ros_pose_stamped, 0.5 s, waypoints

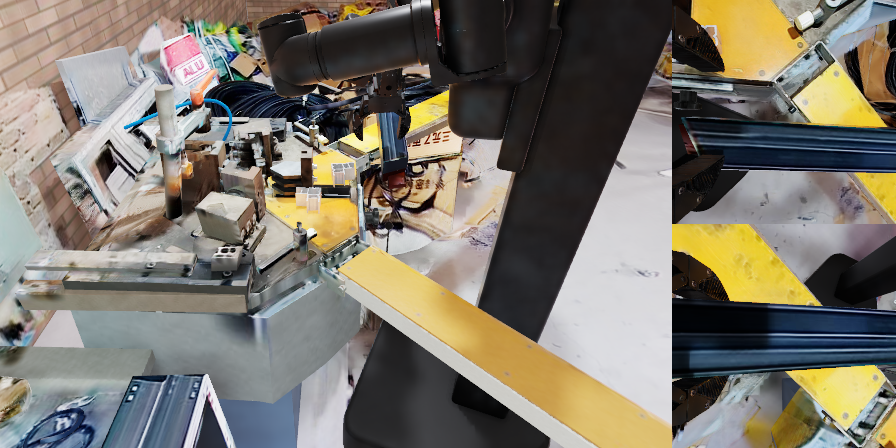R 298 -507 48, -12 31 -94, 95 32 -1, 71. L 213 -123 105, 9 -27 -96, -92 -39 2, 90. Camera -61 952 643, 28 -75 -60, -94 -35 1
right_pose: {position: {x: 0.2982, y: -0.5074, z: 0.0479}, orientation: {x: -0.576, y: -0.800, z: -0.095, w: 0.141}}
right_gripper: {position: 0.0709}
left_pose: {position: {x: 0.2134, y: -0.1232, z: 0.1045}, orientation: {x: 0.825, y: -0.546, z: 0.113, w: 0.090}}
left_gripper: {position: 0.0904}

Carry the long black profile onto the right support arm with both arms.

right_pose: {position: {x: 0.2519, y: -0.5765, z: 0.0493}, orientation: {x: -0.628, y: -0.760, z: -0.097, w: 0.135}}
right_gripper: {position: 0.0498}
left_pose: {position: {x: 0.2660, y: -0.0750, z: 0.0869}, orientation: {x: 0.843, y: -0.536, z: 0.038, w: 0.027}}
left_gripper: {position: 0.0908}
